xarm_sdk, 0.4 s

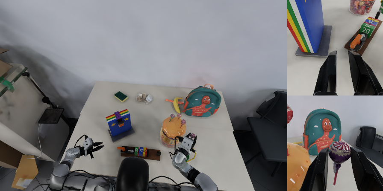R 304 -307 250, 84 -54 4, -54 -83 12, 26. L 250 228 128, 52 -78 -36, -83 -56 3, 15. Camera -78 -38 1030, 64 3 -77, 8 -100 3
right.set_servo_cartesian([304.0, -306.7, 250.3, 73.4, -82.7, 73.9])
right.set_gripper_position(277)
left.set_servo_cartesian([250.0, 228.3, 127.5, 175.4, -69.1, -51.3])
left.set_gripper_position(152)

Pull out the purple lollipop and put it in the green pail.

right.set_servo_cartesian([286.0, -311.2, 192.2, 147.3, -78.2, -2.8])
right.set_gripper_position(252)
left.set_servo_cartesian([250.0, 228.2, 127.5, 175.3, -69.1, -51.3])
left.set_gripper_position(156)
